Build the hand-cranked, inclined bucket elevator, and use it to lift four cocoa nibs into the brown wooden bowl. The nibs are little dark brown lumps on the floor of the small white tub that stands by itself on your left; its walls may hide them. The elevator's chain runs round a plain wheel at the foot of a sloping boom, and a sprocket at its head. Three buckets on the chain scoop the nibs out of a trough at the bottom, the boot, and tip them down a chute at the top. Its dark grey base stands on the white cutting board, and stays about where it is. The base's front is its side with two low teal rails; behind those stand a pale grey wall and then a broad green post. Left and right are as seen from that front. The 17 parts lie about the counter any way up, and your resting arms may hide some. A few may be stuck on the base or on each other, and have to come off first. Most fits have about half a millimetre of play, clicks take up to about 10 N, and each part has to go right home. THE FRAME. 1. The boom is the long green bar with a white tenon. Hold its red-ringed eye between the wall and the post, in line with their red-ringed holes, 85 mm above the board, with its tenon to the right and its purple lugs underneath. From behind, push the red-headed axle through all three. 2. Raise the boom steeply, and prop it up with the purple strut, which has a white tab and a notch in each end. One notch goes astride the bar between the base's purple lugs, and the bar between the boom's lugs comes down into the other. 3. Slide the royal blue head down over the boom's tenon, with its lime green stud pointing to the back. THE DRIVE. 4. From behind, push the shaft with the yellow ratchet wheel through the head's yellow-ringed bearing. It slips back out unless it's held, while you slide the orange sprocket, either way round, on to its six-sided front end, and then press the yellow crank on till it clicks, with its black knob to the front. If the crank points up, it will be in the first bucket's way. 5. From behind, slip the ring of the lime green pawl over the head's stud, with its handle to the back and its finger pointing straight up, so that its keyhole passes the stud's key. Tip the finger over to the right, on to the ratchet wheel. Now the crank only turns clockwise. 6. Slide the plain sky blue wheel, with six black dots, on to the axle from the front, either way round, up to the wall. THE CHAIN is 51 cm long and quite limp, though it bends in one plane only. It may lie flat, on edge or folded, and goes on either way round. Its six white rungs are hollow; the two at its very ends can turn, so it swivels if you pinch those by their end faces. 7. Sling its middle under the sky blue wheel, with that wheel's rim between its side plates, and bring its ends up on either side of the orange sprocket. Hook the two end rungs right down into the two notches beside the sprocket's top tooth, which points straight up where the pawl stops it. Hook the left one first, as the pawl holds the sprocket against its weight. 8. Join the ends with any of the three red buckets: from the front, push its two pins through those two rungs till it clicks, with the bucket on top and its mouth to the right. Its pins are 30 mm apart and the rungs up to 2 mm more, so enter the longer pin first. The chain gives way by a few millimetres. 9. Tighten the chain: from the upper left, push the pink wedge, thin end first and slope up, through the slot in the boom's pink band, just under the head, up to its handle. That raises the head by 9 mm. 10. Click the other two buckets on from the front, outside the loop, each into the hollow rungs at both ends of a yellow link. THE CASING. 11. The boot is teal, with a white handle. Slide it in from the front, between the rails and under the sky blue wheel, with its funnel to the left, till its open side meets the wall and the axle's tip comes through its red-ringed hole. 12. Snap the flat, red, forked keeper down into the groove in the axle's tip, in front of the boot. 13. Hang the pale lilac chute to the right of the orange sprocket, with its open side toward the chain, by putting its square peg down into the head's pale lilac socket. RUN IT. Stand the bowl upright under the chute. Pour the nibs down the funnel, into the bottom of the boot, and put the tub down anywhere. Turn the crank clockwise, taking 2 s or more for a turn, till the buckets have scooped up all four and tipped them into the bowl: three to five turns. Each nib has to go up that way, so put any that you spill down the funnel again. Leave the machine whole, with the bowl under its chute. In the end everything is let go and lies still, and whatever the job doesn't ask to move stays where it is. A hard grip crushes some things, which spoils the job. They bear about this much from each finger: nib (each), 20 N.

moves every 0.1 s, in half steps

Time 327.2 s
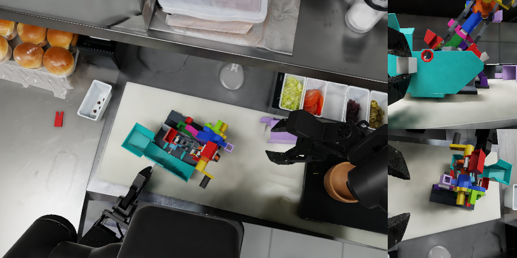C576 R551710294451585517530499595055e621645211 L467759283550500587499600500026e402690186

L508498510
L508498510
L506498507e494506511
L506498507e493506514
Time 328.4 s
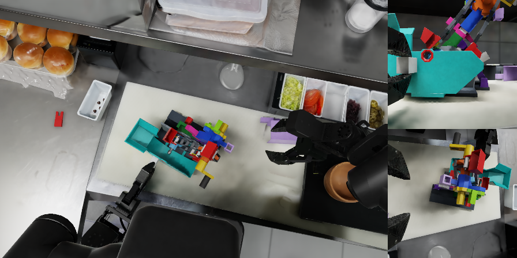C576 R551710294451585517530499595055e621645211 L470758286550500587500600500026e402692188

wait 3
L506502509
L513502520
L510500516
L509500514
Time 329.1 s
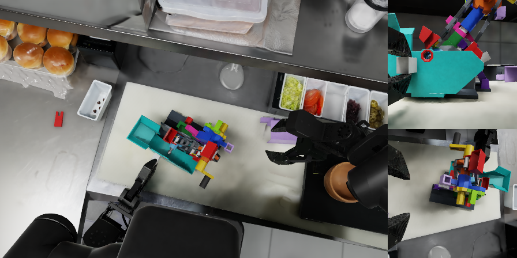C576 R551710294451585517530499595055e621645211 L471759289550500587500600500026e403694189

L509500514
L510500516
L506500509
L504500507
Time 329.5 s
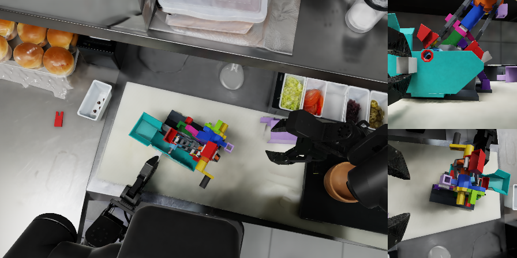C576 R551710294451585517530499595055e621645211 L473759291550499587500600500026e403695191

L504500507
L506500509
L507500511e495506513
L506500509e495506513
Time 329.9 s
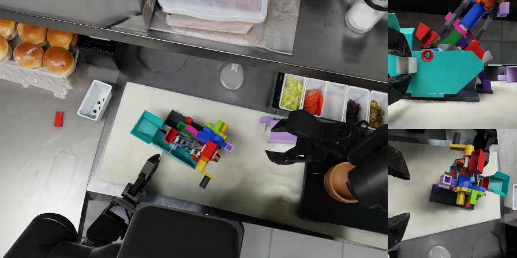C576 R551710294451585517530499595055e621645211 L474759293550500587500600500026e403696192

L506500507
L503500503
hold
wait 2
L503500503
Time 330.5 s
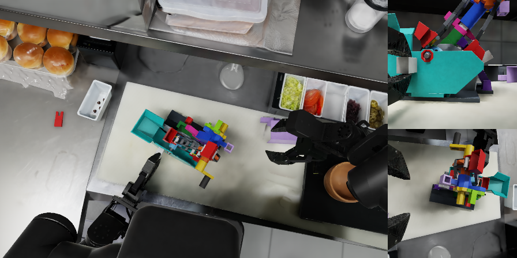C576 R551710294451585517530499595055e621645211 L474759294550500587500600500026e403696193

L504502507
L504500509
L504500507
L504500507
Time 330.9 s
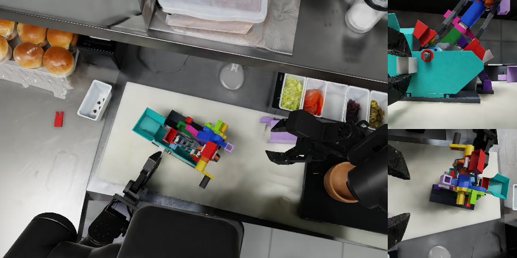C576 R551710294451585517530499595055e621645211 L475759295550500587500600500026e403697194

L504498509
L504498507
L501498504
hold
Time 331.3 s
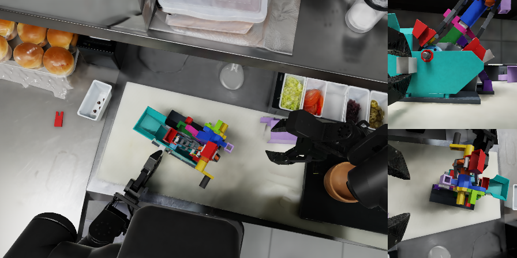C576 R551710294451585517530499595055e621645211 L476759296550500586500600500026e404697194

hold
hold
L500498502502500500514
L500500500502500500513
L500500500500500500511
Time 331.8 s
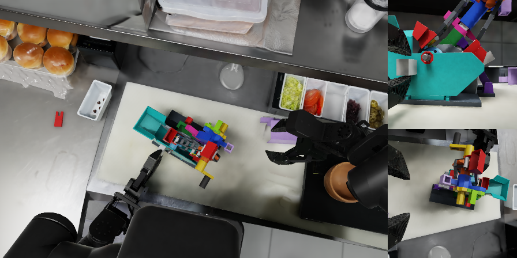C576 R551710294451585517530499595055e621645211 L476758297550499587500600501035e404697194

L500504498
hold
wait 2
L493502485
L487502476
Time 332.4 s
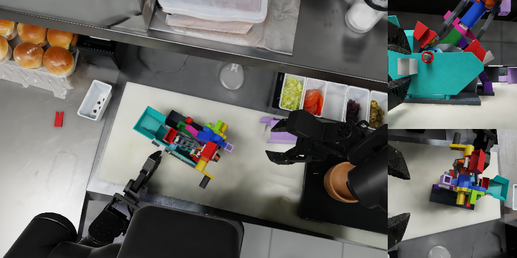C576 R551710294451585517530499595055e621645211 L475758295550499587500600501037e404697193

L486502474
L490500482
L491500486
L492498490
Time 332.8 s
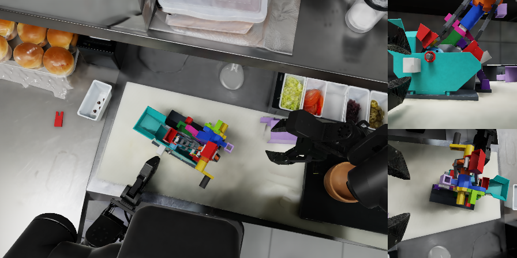C576 R551710294451585517530499595055e621645211 L473759291550499586500600501037e402695192

L492498492
L494498493
L494500493
L494498491
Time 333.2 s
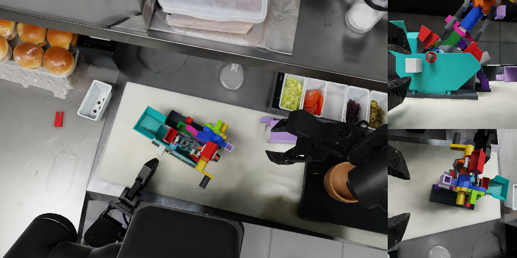C576 R551710294451585517530499595055e621645211 L472759289550499586500600501037e402694191

L494500493
L497500497
hold
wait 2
L476502501497500507500e481488498
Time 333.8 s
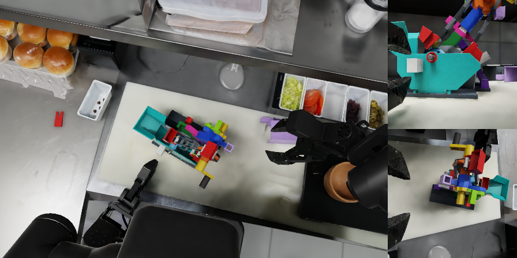C576 R551710294451585517530499595055e621645211 L471759289550500587499600500037e399692191

L425504504491504523500e438456499
L381498510486512540500e395418509
L380482512486520546500e379396525
L420470509486522540500e396398537
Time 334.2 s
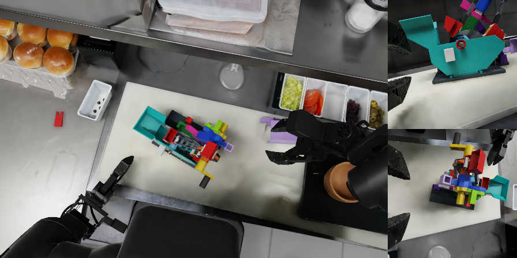C576 R551710294451585517530499595055e621645211 L450758291555522581473596492037e383679193

L464472502491518525500e433428531
L491484498496508509500e472468514
L501496496
hold
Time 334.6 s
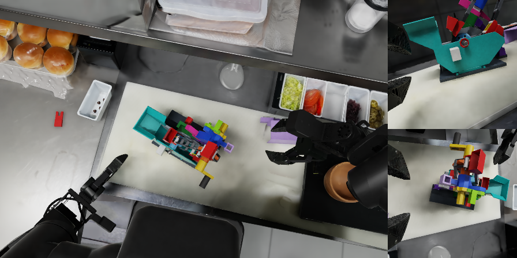C576 R551710294451585517530499595055e621645211 L447755291557529577465593491037e376671197

hold
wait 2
L492508500498502502500e495496505
L464526506493506514500e484484518
L427546512484510528500e469466534
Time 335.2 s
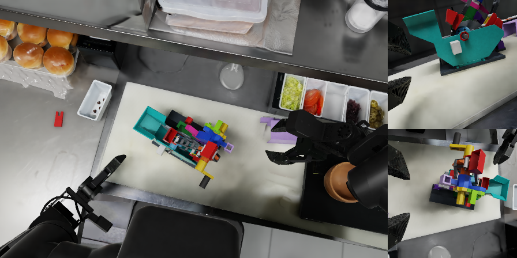C576 R551710294451585517530499595055e621645211 L443759292557536574459590488037e373669200

L395552523478514542500e458452550
L376550534478518548500e453442566
L369538547479520552500e456440579
L376524558479522554500e464440588
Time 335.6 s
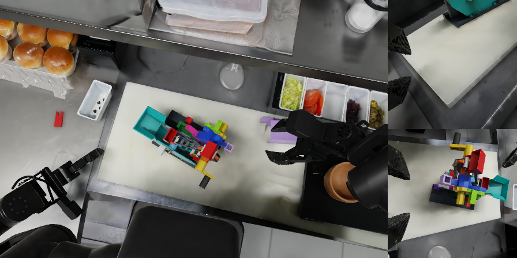C576 R551710294451585517530499595055e621645211 L419769298548566558429568481037e365658213

L394506567481522551500e473444590
L417494568485520544500e483452588
L442486564489518535500e491462578
L464488549492514528500e497474560
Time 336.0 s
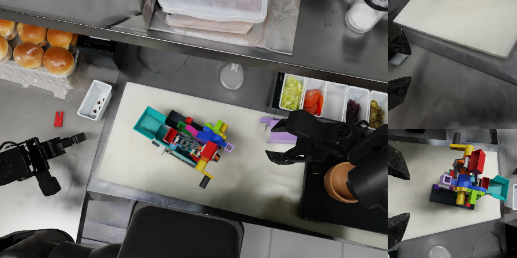C576 R551710294451585517530499595055e621645211 L404768310532583545410542486037e362649228

L481490533496508517500e500486537
L495496513499504506500e499494515
L497500503
hold
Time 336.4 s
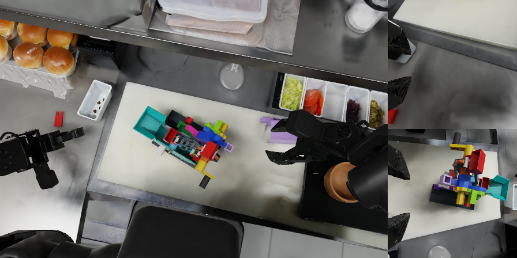C576 R551710294451585517530499595055e621645211 L402768313529585543408537488037e362648233

hold
hold
L496502501e500502502
L493506504497502505500e502506508
L487514507494506510500e503512516
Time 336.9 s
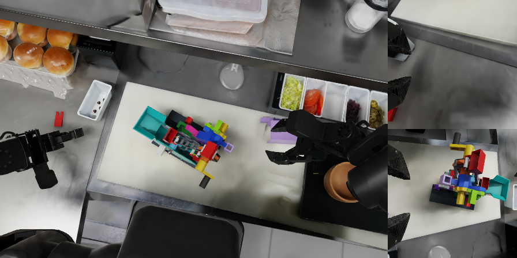C576 R551710294451585517530499595055e621645211 L401769313528587541407535488037e362649234

L481516515493510514500e506516525
L470516521492510518500e507516531
L459512528490510521500e508512535
L450504532491512525500e508508537
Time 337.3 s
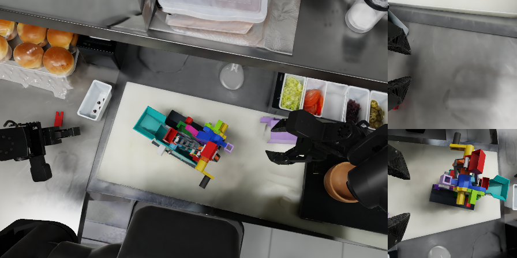C576 R551710294451585517530499595055e621645211 L394773315518593532402521494037e363651239

L440496534493510526500e508504535
L438488532495508524500e507498531
L437486528495506522500e506496527
L448486524496504519500e505496521
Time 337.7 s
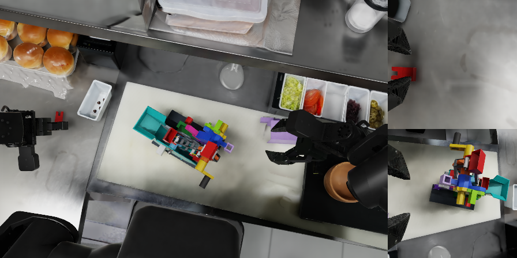C576 R551710294451585517530499595055e621645211 L382771319504596527400504499037e364651245

L467488518499502513500e503496514
L488492509e501498506
L497498503
hold
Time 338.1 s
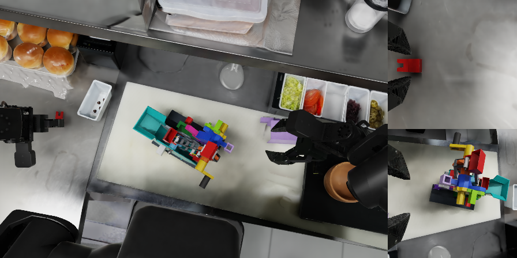C576 R551710294451585517530499595055e621645211 L379770321500596526400501499037e364651247

hold
hold
hold
L499512504
L499526506
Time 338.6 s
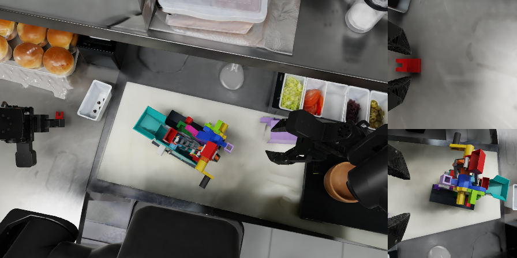C576 R551710294451585517530499595055e621645211 L378772321500597526400500499037e365651247

L498530509498502500500
L505530513
L508518517
L507510511
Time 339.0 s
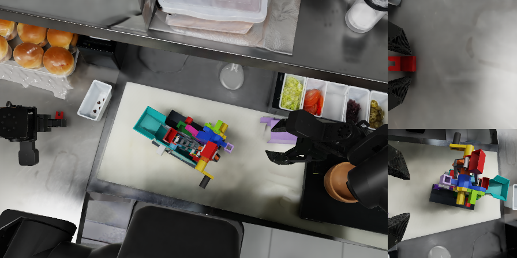C576 R551710294451585517530499595055e621645211 L378777323500597525400500500037e367659247

L505504503500500498475
L504502499500500498475
L502502500500500500480
L502502498500500500488
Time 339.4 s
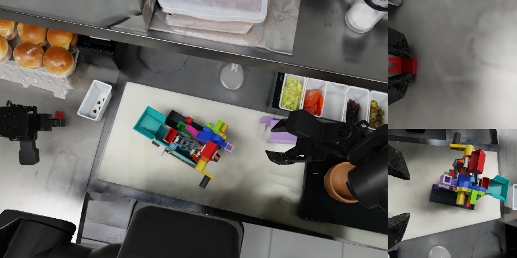C576 R551710294451585517530499595055e621645211 L378777323500597525400500500025e367660247

L502502498500500500488
L502502498500500500488
L502466498
L502432498
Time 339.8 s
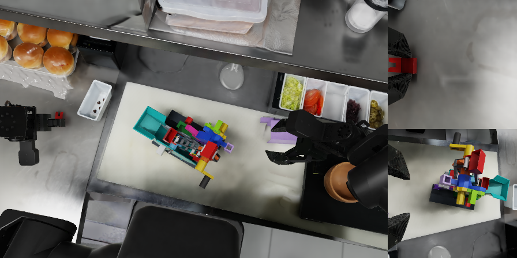C576 R551710294451585517530499595055e621645211 L379773323501597526400502498025e366656248

L495446503
L498490490497506503490
L500508484
hold
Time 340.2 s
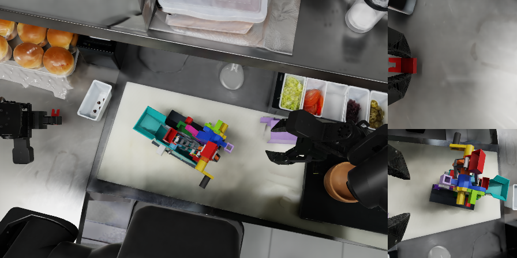C576 R551710294451585517530499595055e621645211 L379769322501597525400501500025e365646251

hold
hold
hold
hold
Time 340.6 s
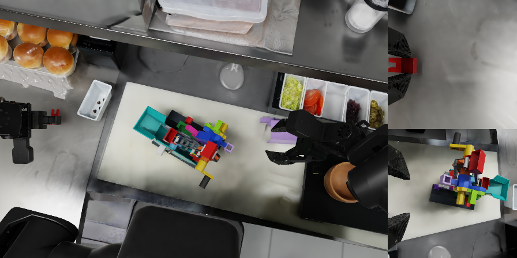C576 R551710294451585517530499595055e621645211 L378769323501597525400501500025e365646251

L509504494499498496490e500502498
L529512473493490485490e498512492
L560518448483480471490e498524482
L585518430478472458490e496532472
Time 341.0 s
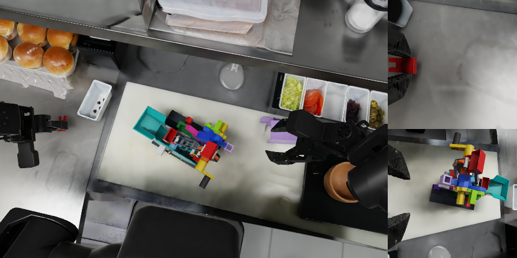C576 R551710294451585517530499595055e621645211 L388771316514597518402516490025e365648249

L609504429478466446490e496538464
L622486430476462436490e497540458
L625462444477460431490e500542455
L616436468481460431490e501540451
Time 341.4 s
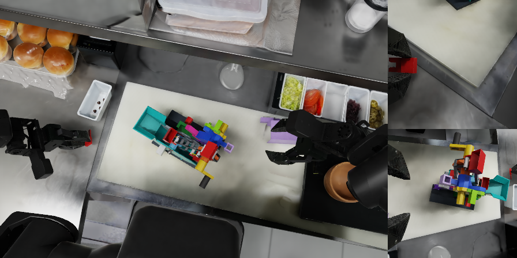C576 R551710294451585517530499595055e621645211 L414765303554583512426554460025e364656241

L598416489485460432490e501536451
L571408505490464439490e504530452
L544414513495468448490e503524458
L524428515497474460490e503516467
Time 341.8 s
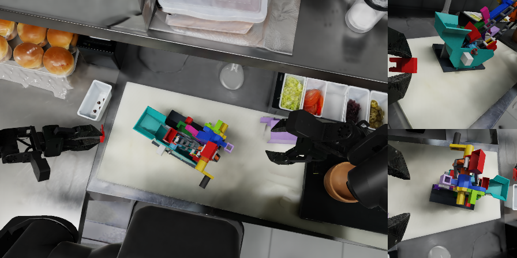C576 R551710294451585517530499595055e621645211 L429746305580555524466574442025e365662232

L508458510499484478490e502510479
L501486504500494492490e500504492
hold
hold
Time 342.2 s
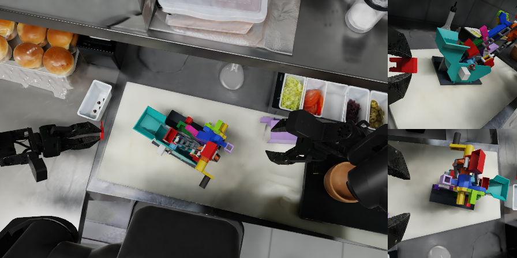C576 R551710294451585517530499595055e621645211 L429742306582550528474576441025e365663229

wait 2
L508506490497498497490e502504491
L533514472493490487490e507520468
L567524450486476474490e516538435
L599526427480466464490e528550404
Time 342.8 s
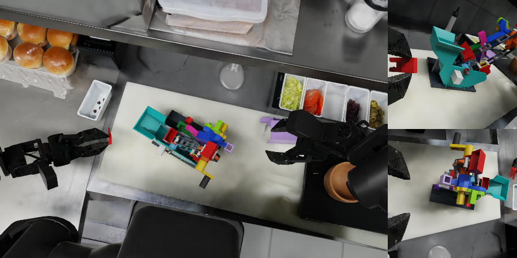C576 R551710294451585517530499595055e621645211 L438746300584542535490575434025e368668221

L621518416474458455490e545552379
L630498422470450449490e562548365
L629476435468442448490e579538356
L617456454466440448490e593524356
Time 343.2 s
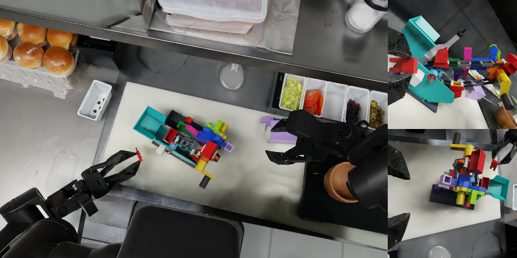C576 R551710294451585517530499595055e621645211 L462745288577524560540555427025e381677195

L596444473466440450490e600510369
L570440491469444454490e601498390
L547444500473452461490e593490410
L528454508479464472490e574488436
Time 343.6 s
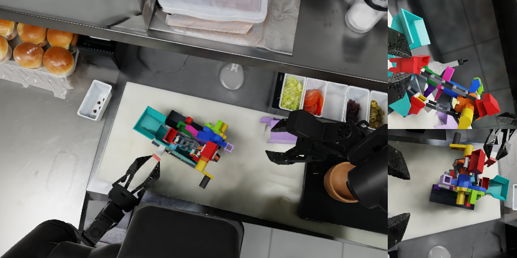C576 R551710294451585517530499595055e621645211 L475734286557518580577523440025e399677175

L514468507488478482490e547490463
L505486503496490493490e519496485
hold
hold
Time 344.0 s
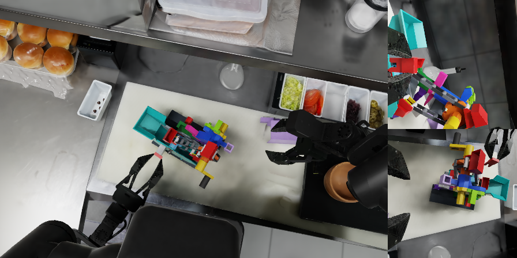C576 R551710294451585517530499595055e621645211 L476731287552518584582517445025e403677172

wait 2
L502498510497498497490e492506508
L512496528491494488490e470520533
L526496543486492483490e448534563
L541504538480494484490e440538581
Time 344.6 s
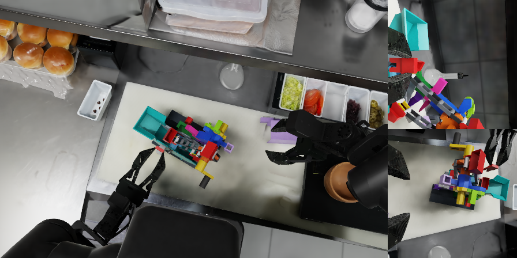C576 R551710294451585517530499595055e621645211 L477733293548522585586505450025e397680178

L544514521479498490490e446530580
L534510505487502495490e462518558
L518502500495504497490e484508528
L506498501
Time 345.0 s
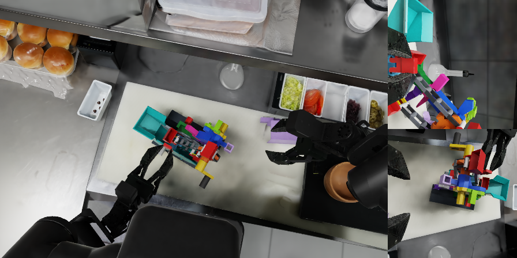C576 R551710294451585517530499595055e621645211 L482735294549528583586498450025e391684188

hold
hold
hold
L502506502
L503510503
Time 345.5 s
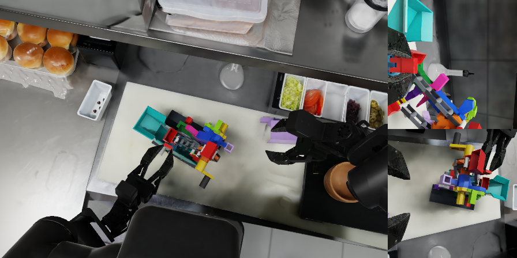C576 R551710294451585517530499595055e621645211 L483736295549527583586498449025e391684189

L503514503
L503510503
L503510503
L503510503
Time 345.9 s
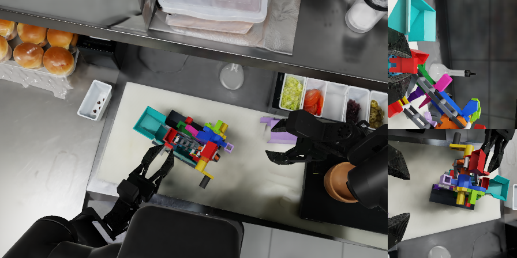C576 R551710294451585517530499595055e621645211 L483738295549527583586498449025e392685189

L502510502
L500508502
hold
hold
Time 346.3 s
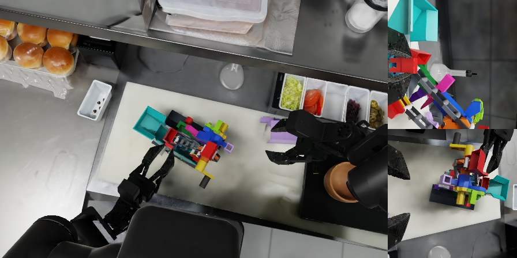C576 R551710294451585517530499595055e621645211 L483739296549527583586498449025e392686189

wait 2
L502502498500498502490
L501504496
L501508496
L500512498
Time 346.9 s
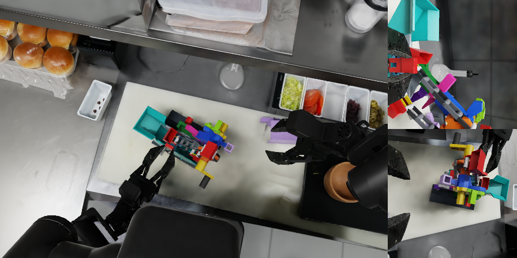C576 R551710294451585517530499595055e621645211 L483740295548528583587499450025e393686189

L500508500
L500508500
L502508500
L502510498
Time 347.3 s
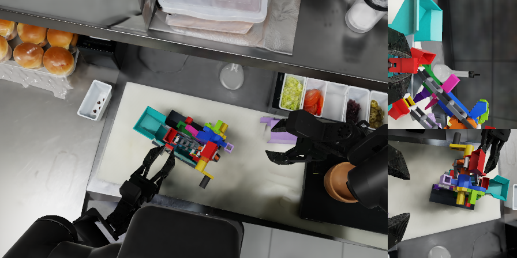C576 R551710294451585517530499595055e621645211 L483742295548528583587499450025e394687189

L502510500
L500510500
L500508500
L500504500
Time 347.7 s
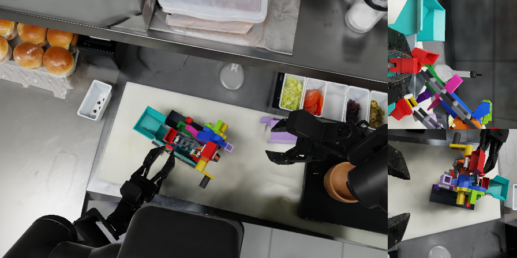C576 R551710294451585517530499595055e621645211 L483744295548528583587499450025e394688189

L502502500
hold
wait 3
L500504498
L500508500
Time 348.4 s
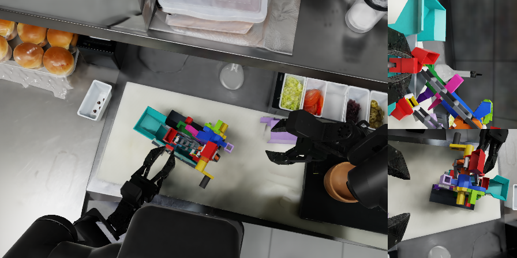C576 R551710294451585517530499595055e621645211 L483744295548528583587499450025e395688190

L500512500
L500508500
L500510498
L499512496
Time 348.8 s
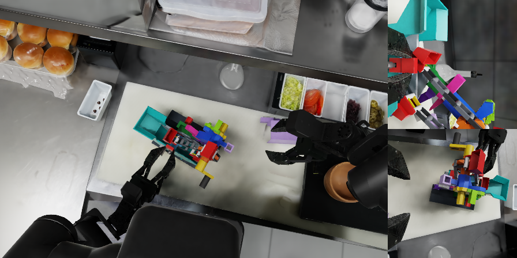C576 R551710294451585517530499595055e621645211 L483745295548527583587499450025e395689190

L497512497
L500508498
L500504498
L500504498
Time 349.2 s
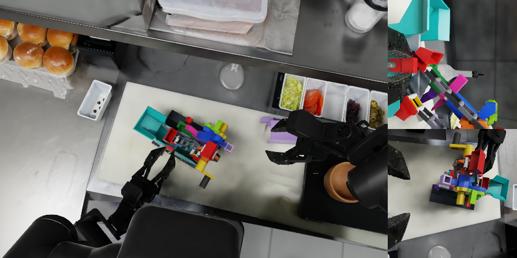C576 R551710294451585517530499595055e621645211 L483746295548527583587499450025e395689190

hold
hold
L500502498500500500514
L500502498500500500514
L500502500500500500512
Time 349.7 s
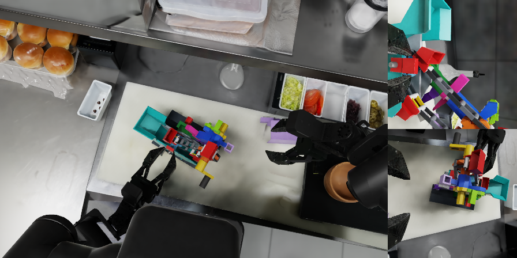C576 R551710294451585517530499595055e621645211 L483747295548528583587499450035e395689190

L500498502500500500505
hold
hold
hold
hold
